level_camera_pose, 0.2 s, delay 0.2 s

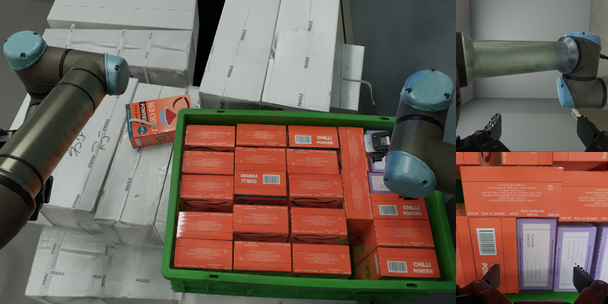R 382 832 404, 21 98 0, 4 0 100, 87. L -378 719 279, -1 0 -100, 0 100 0, 88. Camera 1061, 0 87 49, 100 0 0
R595708351521598500504500600087 L405680320499500400500600500088

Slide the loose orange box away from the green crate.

R595704351521598500504500600088
